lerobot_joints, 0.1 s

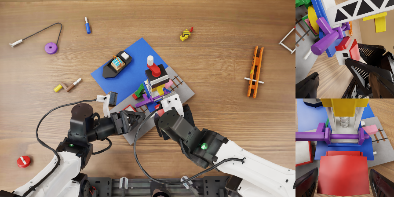R joints 54 70 33 -12 21 22, 233 -33 118, 65 28 -71, 40 -92 0, 66. L joints -14 65 8 27 49 -51, 216 62 128, 36 -88 -31, -14 -38 91, 62. Camera 29 21 890, 31 1 -95, -1 -100 -1
{"right_j1.pos": 53.8, "right_j2.pos": 69.9, "right_j3.pos": 32.6, "right_j4.pos": -12.3, "right_j5.pos": 20.9, "right_j6.pos": 22.3, "right_grip.pos": 73, "left_j1.pos": -14.3, "left_j2.pos": 64.8, "left_j3.pos": 8.4, "left_j4.pos": 27.2, "left_j5.pos": 49.5, "left_j6.pos": -50.6, "left_grip.pos": 69}

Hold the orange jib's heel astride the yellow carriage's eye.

{"right_j1.pos": 54.9, "right_j2.pos": 63.9, "right_j3.pos": 34.7, "right_j4.pos": -21.3, "right_j5.pos": 22.5, "right_j6.pos": 24.4, "right_grip.pos": 72, "left_j1.pos": -14.3, "left_j2.pos": 64.8, "left_j3.pos": 8.4, "left_j4.pos": 27.2, "left_j5.pos": 49.5, "left_j6.pos": -50.6, "left_grip.pos": 69}
